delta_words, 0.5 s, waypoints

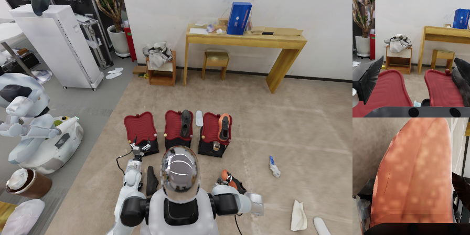R 513 1501 486, 49 51 71, 36 -86 37, 78. L -254 960 611, 12 -19 97, 99 -7 -13, 94. Camera 1557, 0 77 64, 100 0 0

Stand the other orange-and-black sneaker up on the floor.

R right 1 up 3 away 2 tipaway 0 open 15
